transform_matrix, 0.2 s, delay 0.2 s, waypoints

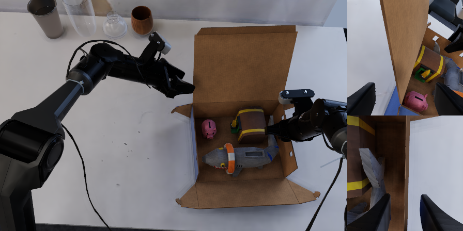R 340 -299 81, 21 3 -98, 11 -99 -1, 29. L 429 -12 177, 14 -84 -52, -84 -38 39, 61. Camera -3 3 857, 44 1 -90, 5 -100 2
right matrix: 0.973 0.107 0.206 0.340 0.103 -0.994 0.029 -0.299 0.208 -0.007 -0.978 0.081; gripper: 0.029
left matrix: 0.528 -0.838 0.139 0.429 -0.381 -0.380 -0.843 -0.012 0.759 0.392 -0.519 0.177; gripper: 0.061

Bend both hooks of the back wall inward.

right matrix: 0.968 0.042 0.249 0.359 0.029 -0.998 0.058 -0.319 0.251 -0.049 -0.967 0.125; gripper: 0.030
left matrix: 0.731 -0.647 0.216 0.419 -0.329 -0.613 -0.718 0.003 0.597 0.454 -0.661 0.160; gripper: 0.060
